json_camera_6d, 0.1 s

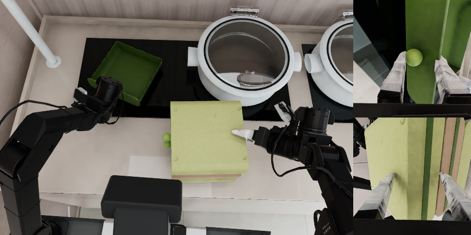R 178 47 716, -72 -16 67, 62 28 73, 72. L -223 -83 915, -4 -39 92, 32 -88 -35, 40. Camera 885, 2 -37 -93
{"right": {"position": [0.178, 0.047, 0.716], "rotation": [0.309, -0.946, 0.100, 0.622, 0.280, 0.731], "gripper": 0.072}, "left": {"position": [-0.223, -0.083, 0.915], "rotation": [-0.947, -0.280, -0.160, 0.320, -0.879, -0.354], "gripper": 0.040}}

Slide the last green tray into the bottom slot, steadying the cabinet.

{"right": {"position": [0.178, 0.047, 0.716], "rotation": [0.309, -0.946, 0.100, 0.622, 0.280, 0.731], "gripper": 0.072}, "left": {"position": [-0.222, -0.086, 0.910], "rotation": [-0.948, -0.277, -0.160, 0.317, -0.874, -0.369], "gripper": 0.000}}
